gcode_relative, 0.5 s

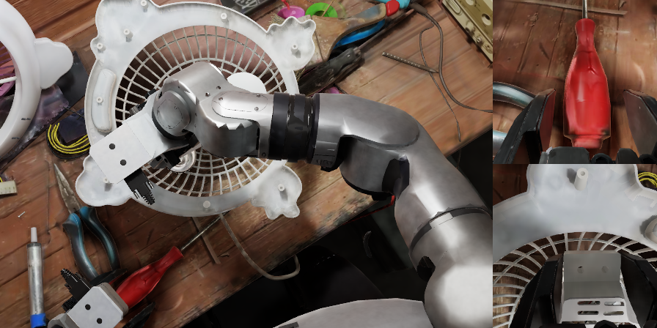R 305 50 89, 12 41 -90, 95 23 23, 40. L 157 132 21, 26 -73 -64, -96 -29 -7, 50. Camera 87 9 782, 21 -9 -97, -39 -92 0

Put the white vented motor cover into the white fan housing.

T1 G91 G1 X0.4 Y-0.6 Z0.0 A0.0 B0.0 C0.0 S23.2
T2 G91 G1 X0.1 Y0.1 Z0.2 A0.0 B0.0 C0.0 S49.2
